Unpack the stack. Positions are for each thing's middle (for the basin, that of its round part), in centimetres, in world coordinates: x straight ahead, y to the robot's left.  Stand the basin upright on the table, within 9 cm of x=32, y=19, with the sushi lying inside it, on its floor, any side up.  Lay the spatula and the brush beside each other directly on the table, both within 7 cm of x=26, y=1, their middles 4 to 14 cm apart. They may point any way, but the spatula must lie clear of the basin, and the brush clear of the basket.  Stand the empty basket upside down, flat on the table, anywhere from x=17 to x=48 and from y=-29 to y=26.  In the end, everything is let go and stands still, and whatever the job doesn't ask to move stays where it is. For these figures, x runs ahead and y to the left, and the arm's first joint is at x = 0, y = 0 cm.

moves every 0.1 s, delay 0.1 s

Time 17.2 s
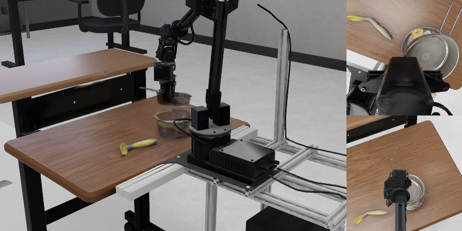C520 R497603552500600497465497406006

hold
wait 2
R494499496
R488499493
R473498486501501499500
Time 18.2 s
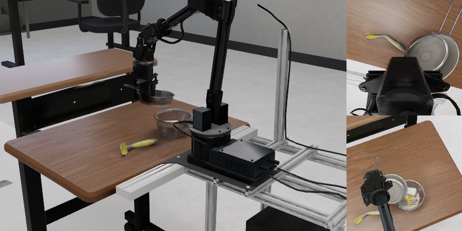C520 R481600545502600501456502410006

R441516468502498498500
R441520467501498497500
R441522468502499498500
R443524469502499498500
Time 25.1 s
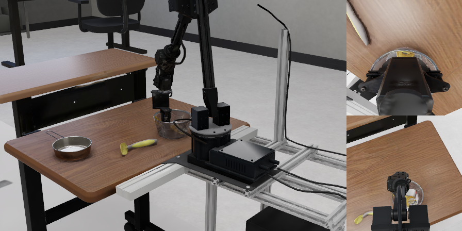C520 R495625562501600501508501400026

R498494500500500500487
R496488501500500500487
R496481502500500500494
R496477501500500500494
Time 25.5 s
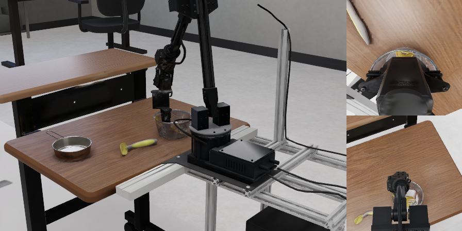C520 R495624561502600499508499400024

R495470503501500500494
R494465503501500500504
R494467503
R495472502
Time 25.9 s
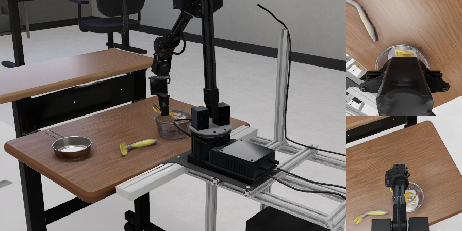C520 R494613562502600498509498400024

R496480501
R497485501
R499491499
R500494499
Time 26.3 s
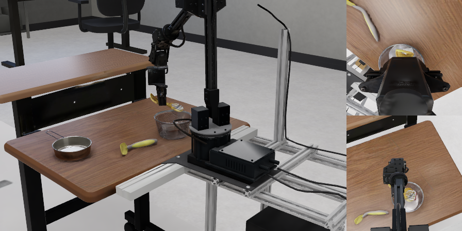C520 R492607563501600499509499400024

R500495500
R500496499
R500495499
R500496500
R500497500
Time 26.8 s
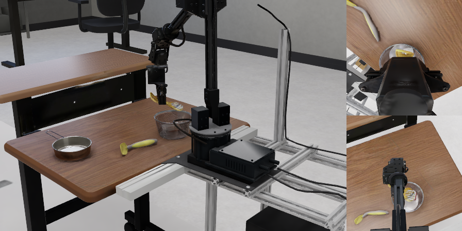C520 R492607562501600499508499400024

hold
hold
hold
hold
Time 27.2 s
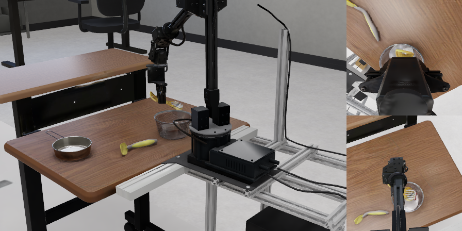C520 R492606562501600500508500400024

R495499497501497499500
R489498494501494499500
R477499488502489498500
R469500484503485496500
R458505479503479495500
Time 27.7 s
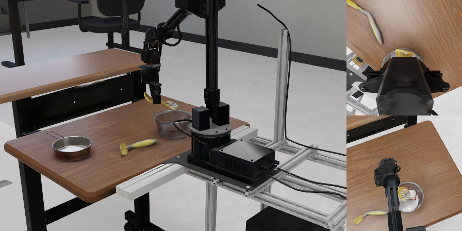C520 R487606559505600503518502402024

R452510476503476494500
R455520476503474493500
R461528479502474492500
R472534485501475492500
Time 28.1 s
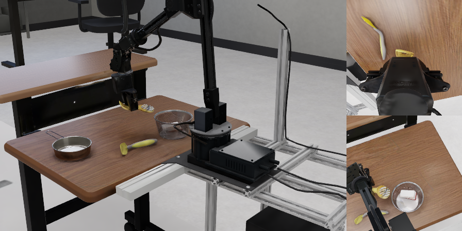C520 R470609551512599511549504413024

R479537490501476493500
R488536493501481493500
R493534496501484494500
R496527497500489497500
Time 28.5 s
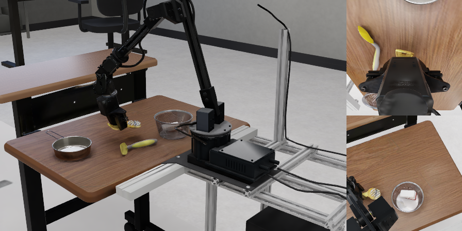C520 R463621548518597518571500430024

R498521498499494498500
R499514499499496499500
R500511499
R499507500
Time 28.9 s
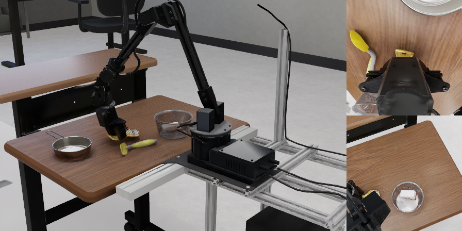C520 R462627547519596519576498435024

R499505500
R499505499
R499504499
R500504500
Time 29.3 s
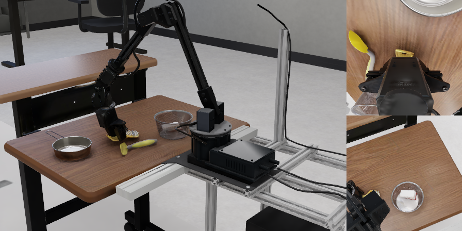C520 R462628547519596519576498435024

R500502500
hold
hold
hold
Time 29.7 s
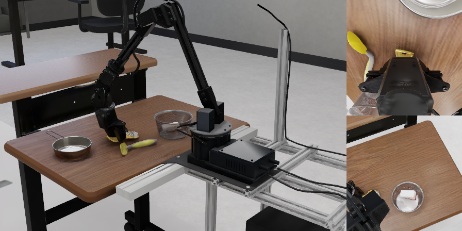C520 R462628547518597519577498436024

R499500500500500500524
R500500500500500500524
R501496500500500500515
R500493500
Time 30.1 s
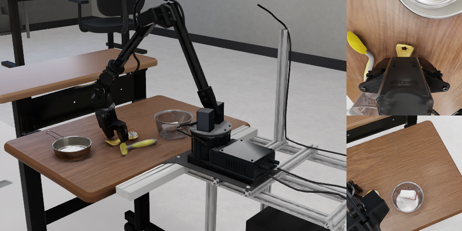C520 R462629547518597519577498436046

R504482502501502502500
R510474504501505503500
R521465509501510505500
R531462513501513507500
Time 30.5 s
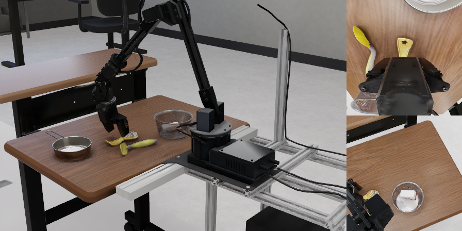C520 R463623548515597520577502436047

R544466519502517510500
R551472521502520512500
R553484522502522512500
R552492524503522513500
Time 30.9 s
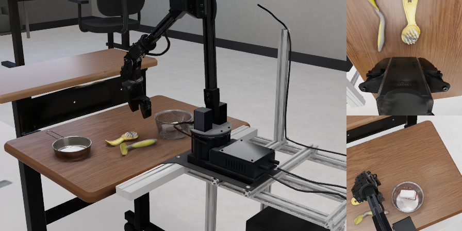C520 R480611555507598519561511421047

R545498520501519511500
R538501516501517509500
R526502511501513507500
R518502507500509505500
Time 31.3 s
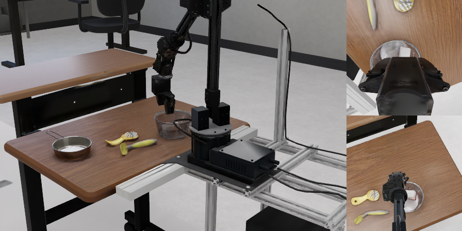C520 R496612562497598519540519410047

R508500504500505503500
R504499501500503501500
hold
hold
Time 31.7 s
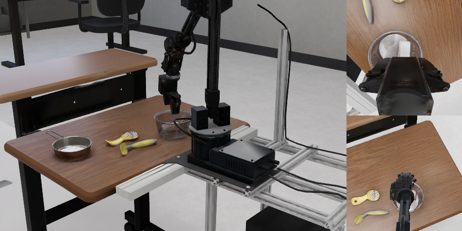C520 R499612564495598519535520409047

R501503500
R501508500
R501516501
R502523501499502500500
R502524501498502500500
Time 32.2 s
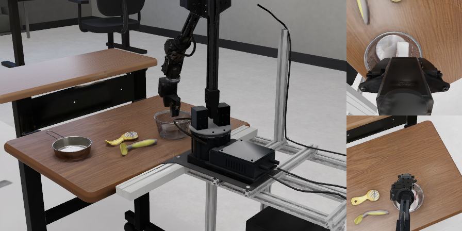C520 R498615565494597522534523409047

R501522502
R500519502
R500517501
R500514500
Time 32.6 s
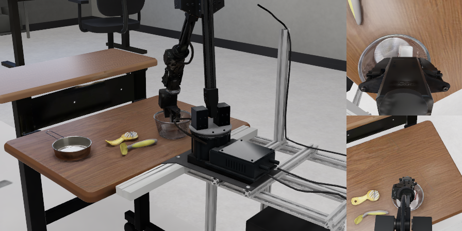C520 R498623566494598521534522408047

R501513499
R501510499
R501507499
R501503499
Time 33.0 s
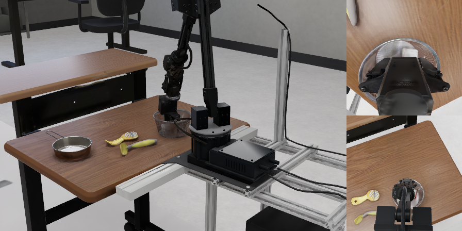C520 R498628566494598521534521408047

R501502499
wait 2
R501501499499501500494
R501501499499501500494
R501500500500501500487
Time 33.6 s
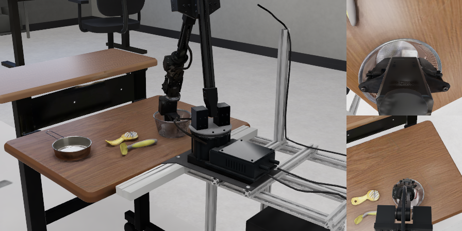C520 R498628566494598521534521408043

R500499500500501500487
R500500499500501500487
R500499500500500500487
R500492501500500500487
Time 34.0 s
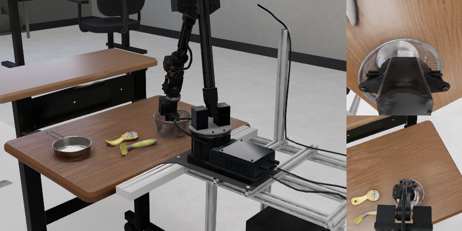C520 R498628566494598520534521408030

R500486502500501500494
R499476502500500500494
R499467502501500500494
R499463503502500501504
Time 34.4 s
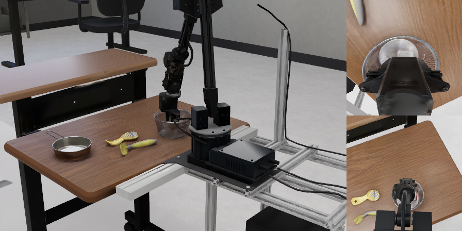C520 R499624565495598518534518408030

R500463503
R500471503
R499479503
R499489501
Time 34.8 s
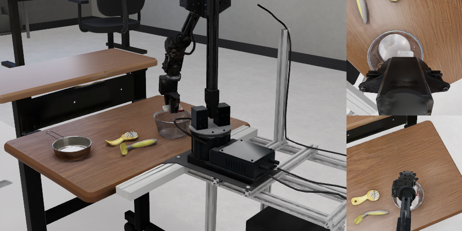C520 R499612566494598519533520408030

R500494501
R500496500
R500496500
R500496500
R500496500
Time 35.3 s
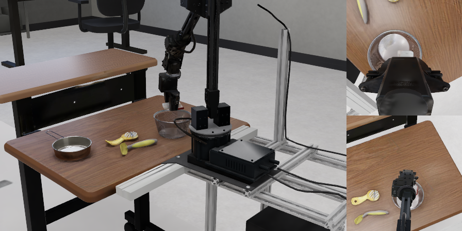C520 R498611566494598519533520408030

R500497501
hold
hold
hold
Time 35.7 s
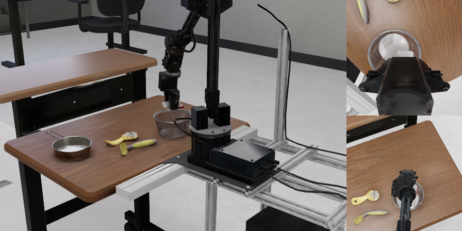C520 R498610566494598519533520408030

hold
R494499496499502500500
R488499493499504500500
R475498486499506500500
R463496479499507500500
R451497472499508500500
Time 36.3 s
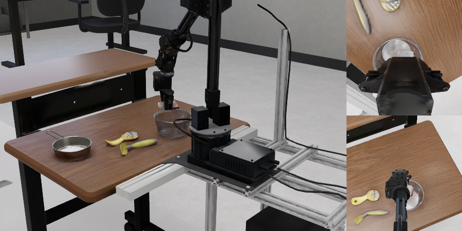C520 R493610562497598519522519404030

R444499469498510500500
R441504466498510500500
R441509466498510500500
R443513464497510499500
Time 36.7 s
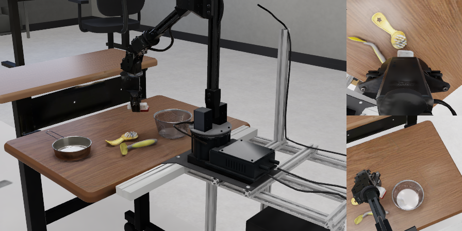C520 R472608552499598520500520402030

R444513465497511498500
R445515465497511498500
R447517466498511498500
R455522470498511498500
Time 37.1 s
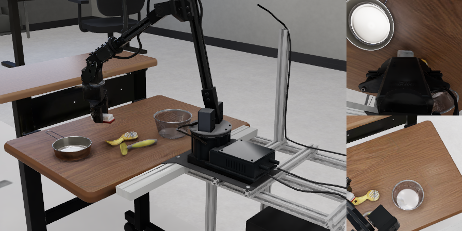C520 R450611539503599517478517404030

R462527473498512498500
R474530481498511497500
R483532486498508498500
R491527490499505498500
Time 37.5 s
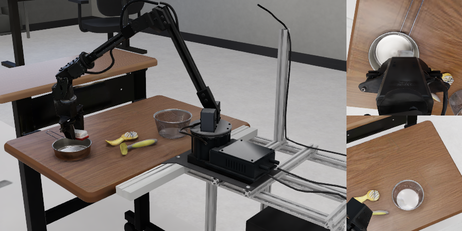C520 R436620531506599516463517409030

R495523493499503499500
R497516495
R497511497
R498507497
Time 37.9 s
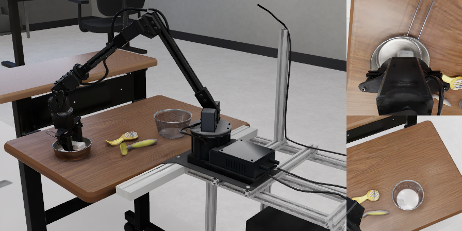C520 R435626530510598515459517410030

R498505497
R498504498
R498504498
R498504497
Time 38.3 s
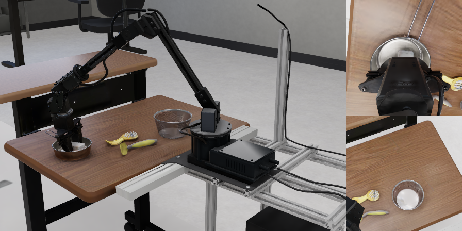C520 R435627530510598515459517410030

R499504497
R499502498
hold
hold
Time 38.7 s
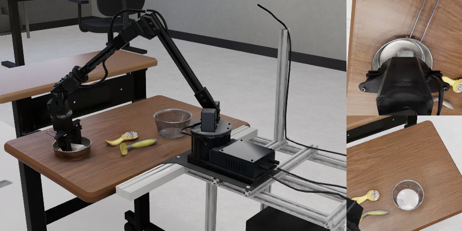C520 R435628529509599514459517410030

hold
R500500500500500500514
R500499500500500500505
R500495500
R500492500
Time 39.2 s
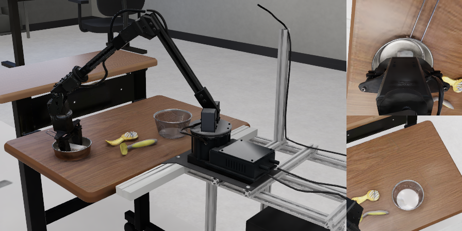C520 R435628529509599514459517410037

R505482504500504500500
R509474507499508500500
R520466515499517500500
R530463522499524500500
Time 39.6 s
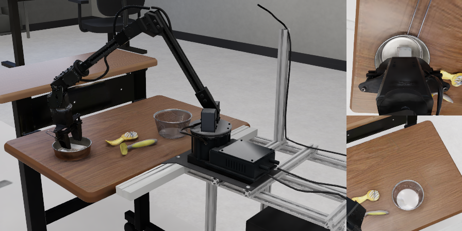C520 R435622529509599513453515413035

R543469531499530499500
R548475536499535499500
R553483538498536498500
R556489539499536498500
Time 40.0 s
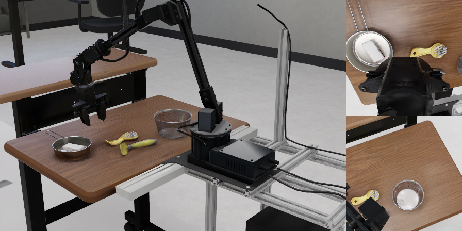C520 R451612541513599507420515442035

R557492538499536496500
R557493537499536496500
R554496536500536495500
R552498534500537495500
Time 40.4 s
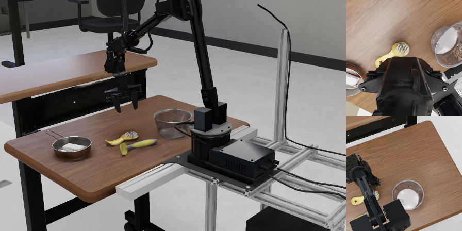C520 R472609556518598498402518488035

R544501528500531495500
R537504524500527494500
R526504515500519495500
R518504509499511496500
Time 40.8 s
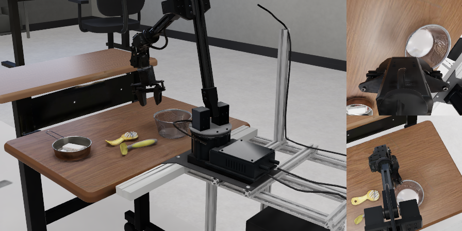C520 R487610566520598492407522531035

R511501504499505497500
R506499501
R504499499
R504499500
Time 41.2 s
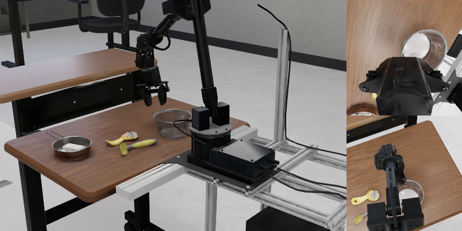C520 R489611568521597490410523537035

R504499500
R504499499
R503500499
R502500500
hold
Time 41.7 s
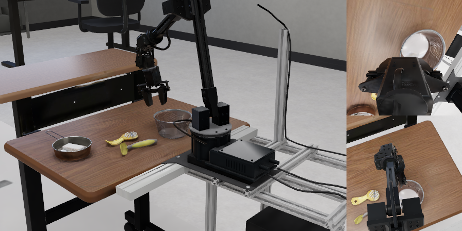C520 R490610568522597490410524537035

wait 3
R500503500
R501507500
R501514500
R501518501
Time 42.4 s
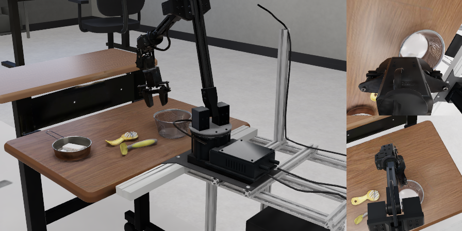C520 R490611568523597489411526537035

R501520501
R500518501
R500513500
R500509500
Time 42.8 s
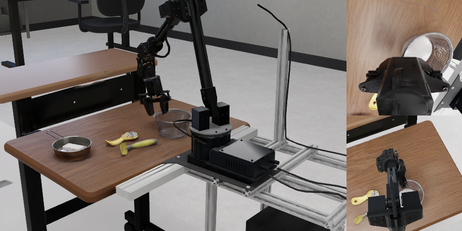C520 R491618568523597488411526537035

R499505501
R499503501
R499501501
R499501501
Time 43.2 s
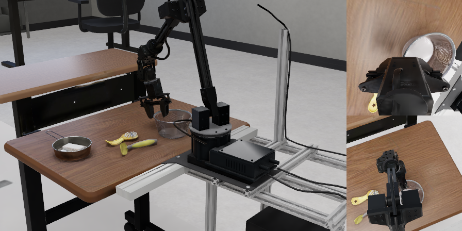C520 R491620568523596488411526537035

R499501501
R499502501
hold
hold
R500500500500500501494
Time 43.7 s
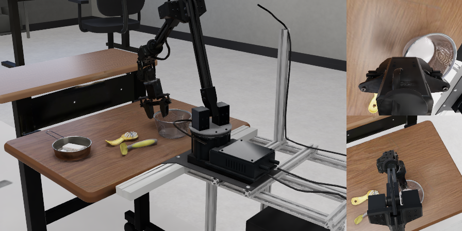C520 R491620568523597489411525537035

R500500501500500501494
R500500500500500500487
R499499501500500500487
R500499500500500500487
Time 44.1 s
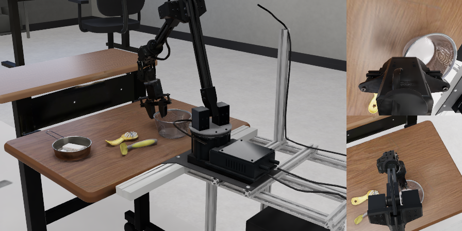C520 R491620568523597489411525537023

R500499500500500500489
R498492501500500500491
R498485501500500500493
R498479500500500500495
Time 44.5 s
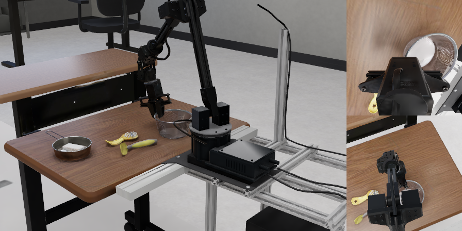C520 R491620568523597489411526537006

R498474500
R499476501
R499481500
R499488499500500500504
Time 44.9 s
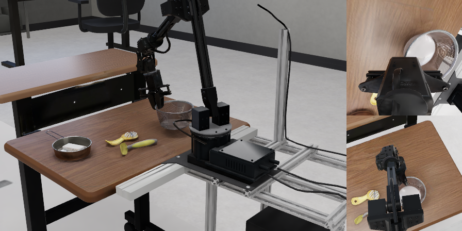C520 R491613568524596489411526538004

R499493499
R499495499
R499496499
R499496499
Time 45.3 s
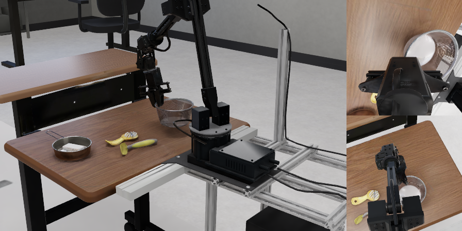C520 R491611568524596489412526538004

R499497500
R500498500
hold
hold
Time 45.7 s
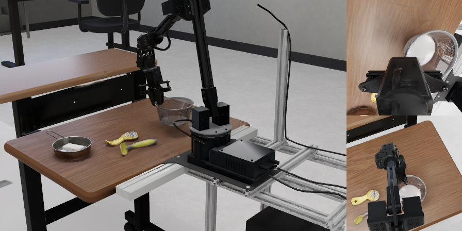C520 R491611568524596489412526539004

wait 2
R500499505502503502500
R501497509505505502500
R503495520510511505500
R504493529515516507500
R505490538519522510500
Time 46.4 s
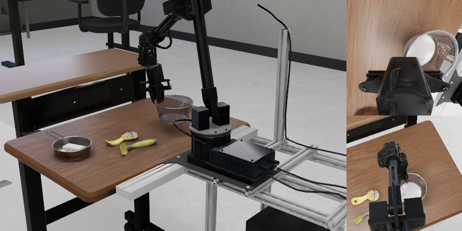C520 R491609573519598494414520548004

R506489542520524512500
R506488544519524514500
R507488543518524515500
R507489542518524517500
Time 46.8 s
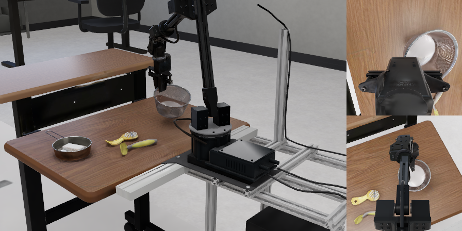C520 R492605589503599517434489575004

R507491541517523518500
R506493536520519516500
R506497530524515514500
R503501518528509514500
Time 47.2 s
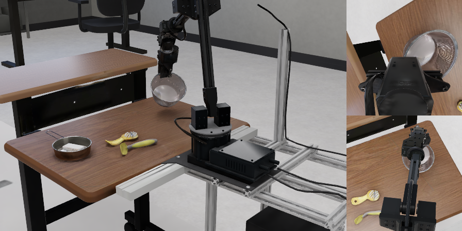C520 R492599606488587547464452580004

R502504510531505512500
R502504505533502510500
R501501503535500511500
R499505501534498511500
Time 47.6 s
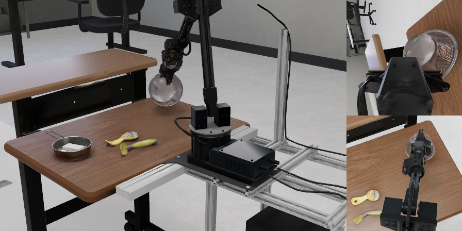C520 R492598612477551583483414548004

R501509501534500510500
R502514501531500509500
R501513501530500508500
R501515501524501507500
